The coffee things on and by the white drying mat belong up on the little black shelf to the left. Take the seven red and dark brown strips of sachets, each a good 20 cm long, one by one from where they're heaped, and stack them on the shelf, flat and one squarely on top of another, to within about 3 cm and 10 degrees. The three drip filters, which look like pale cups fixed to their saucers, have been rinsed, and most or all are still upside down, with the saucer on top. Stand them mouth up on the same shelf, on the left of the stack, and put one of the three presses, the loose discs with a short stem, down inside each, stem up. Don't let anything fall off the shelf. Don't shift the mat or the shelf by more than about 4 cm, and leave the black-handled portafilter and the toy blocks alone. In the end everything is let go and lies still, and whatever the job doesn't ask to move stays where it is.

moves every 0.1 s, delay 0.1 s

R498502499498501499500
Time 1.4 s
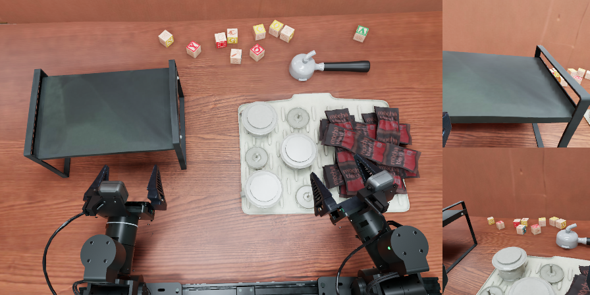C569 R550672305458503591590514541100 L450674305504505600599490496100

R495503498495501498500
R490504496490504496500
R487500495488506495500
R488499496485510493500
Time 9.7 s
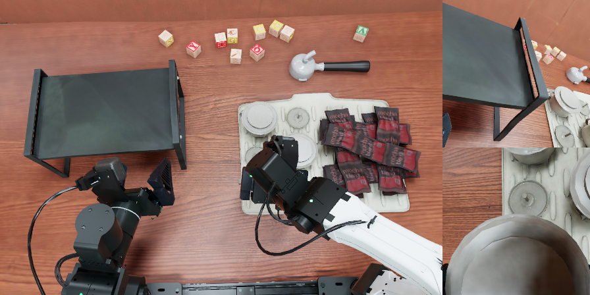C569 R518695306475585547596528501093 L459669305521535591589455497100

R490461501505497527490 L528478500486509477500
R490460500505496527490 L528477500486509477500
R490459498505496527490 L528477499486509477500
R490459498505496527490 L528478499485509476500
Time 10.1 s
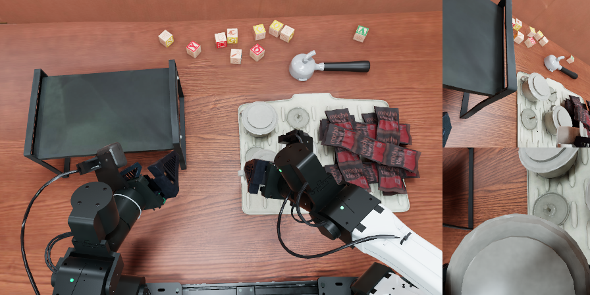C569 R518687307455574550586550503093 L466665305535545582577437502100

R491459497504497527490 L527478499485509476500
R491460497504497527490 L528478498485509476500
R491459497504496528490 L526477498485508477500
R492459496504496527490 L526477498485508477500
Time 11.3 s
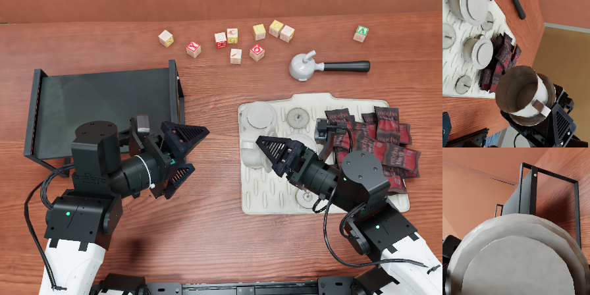C569 R515661311420517557530595513093 L487654306578543546528411535100

R497474492501496515490 L516482497490506485500
R498474494502497514490 L516482497492507486500
R498473495503497514490 L516483496493507487500
R499477496502498512490 L515485496493506488500
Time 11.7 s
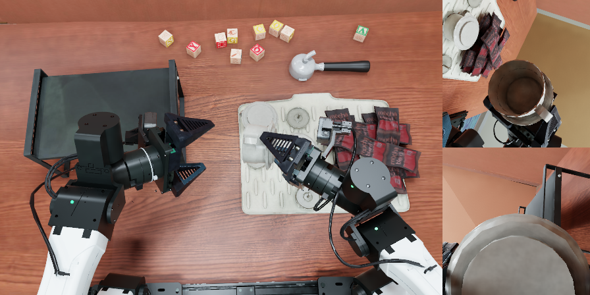C569 R515656311417506556516598514093 L491652307584536540518412543100

R499482495501498509490 L512487495495505491500
R499482495501498508490 L511491495494505491500
R499480496502498508490 L512492496493506491500
R499478496503498509490 L513495496492506490500
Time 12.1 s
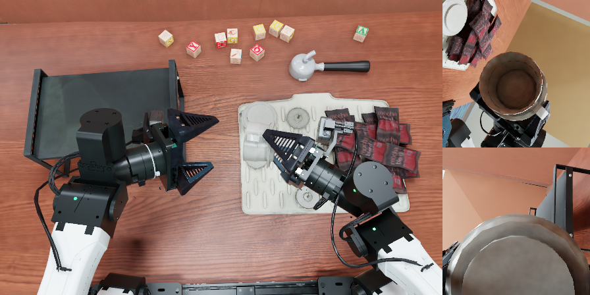C569 R515655311417501556510599513093 L493649307588531537511412546100

R499481496503498507490 L511498496493505492500
R499485496502498505490 L508500494494504495500
R499486495503498504490 L505503494495504497500
R500485495504498503490 L504503495497504498500
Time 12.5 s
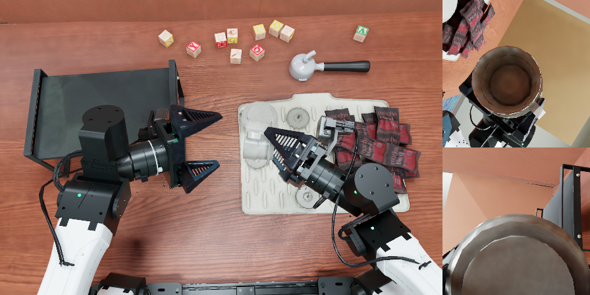C569 R515654311417498556506599512093 L495647307590527535507413549100

R500484495504498503490 L504503496498504498500
R499484495504498503490 L504503496498503499500
R499485496504498503490 L503503496498502499500
R500486497504499502490 L502502497
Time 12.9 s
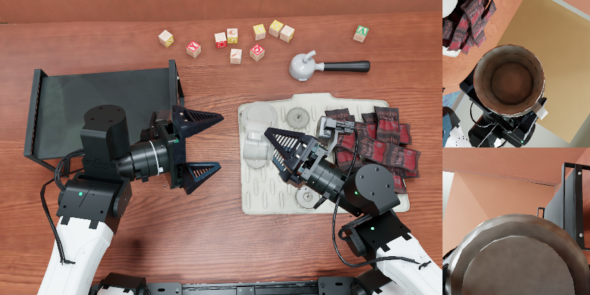C569 R515653310417496555504599513093 L496648306591527532507414551100

R500490498
R500492499
R499494500
R499495501
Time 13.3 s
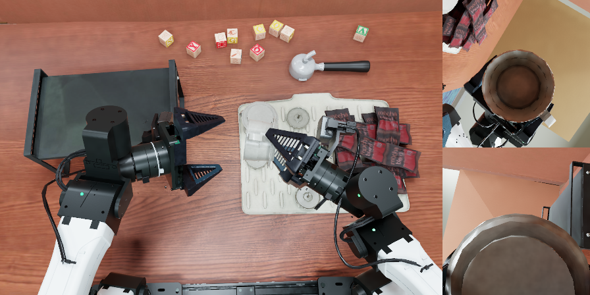C569 R515651309416495554503599515093 L496648306591527531507415552100

R500495501
R500496501
R500498501
hold
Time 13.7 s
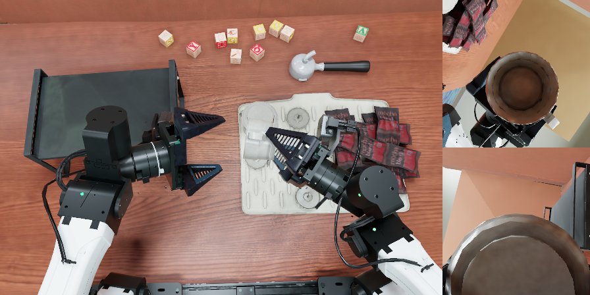C569 R515650310416494554503599516093 L496648306591527531507415552100

hold
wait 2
L506501503
L512502505
L519506508
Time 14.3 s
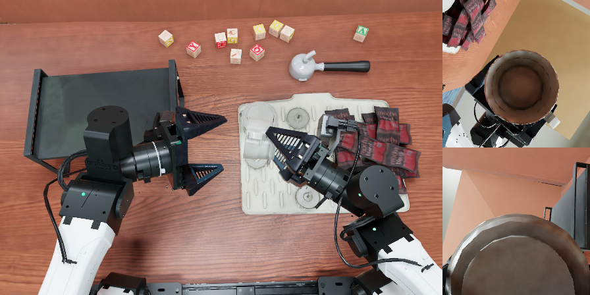C569 R515650310416494554503599516093 L499647306592525530508413549100

L519511511497497501500
L517513513496496502500
L512512513496495502500
L510510512497495502500
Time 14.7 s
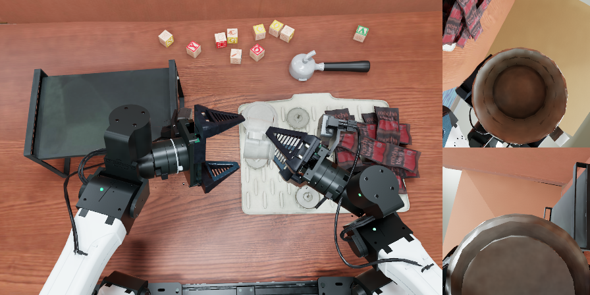C569 R515650310416494554503599516093 L506649307593525528508413549100

L508508511497496502500
L506508510497496502500
L506507510498496502500
L506504510500496501500
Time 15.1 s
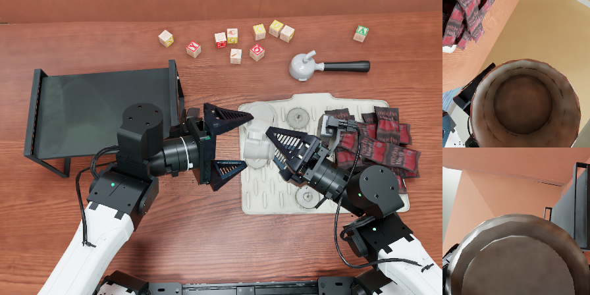C569 R515650310416494554503599516093 L509650308592526529508414551100

L506505509500496501500
L504506509499497501500
L502507508498497502500
L500506507498497502500
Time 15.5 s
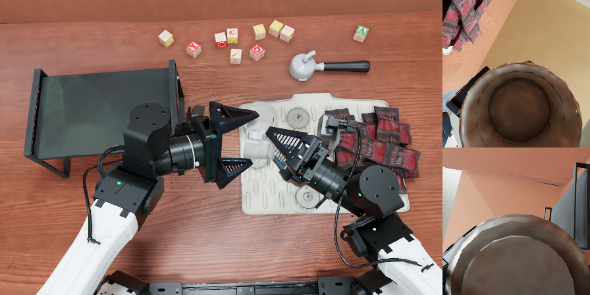C569 R515650310416494554503599516093 L510651309592525529508414550100

L500504506499497502500
L499503506499497501500
L499503506499497501500
L499502505
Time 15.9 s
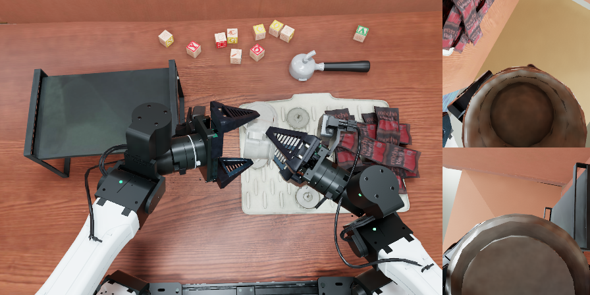C569 R515650310416494554503599516093 L511652310592526530508414551100

L499501504
L499500502
hold
hold
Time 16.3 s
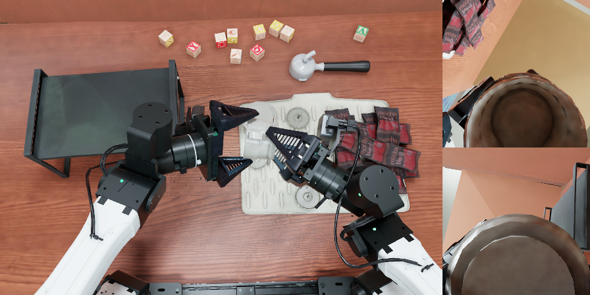C569 R515650310416494554503599516093 L510652311591527531508415551100

hold
L500499500500500500460
L500499500500500500460
L500499500500500500460
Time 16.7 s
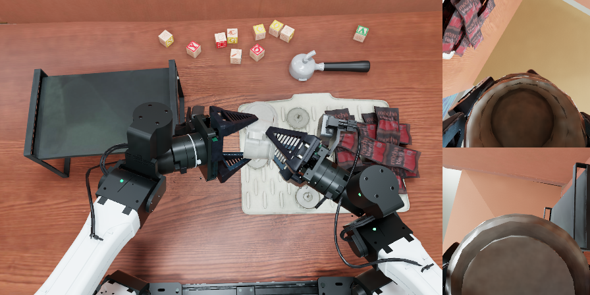C569 R515650310416494554503599516093 L510652311591527532507414551075

L500499499500500500460
L500499500500500500460
L500499500500500500460
R500500499500500500514
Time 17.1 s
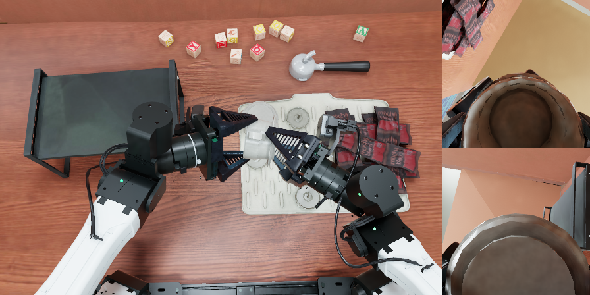C569 R515650310416494554503599516093 L510652311591527532507414551076

R500500499500500500509
R500500499500500500508
R500501499 L500497500
L501497500
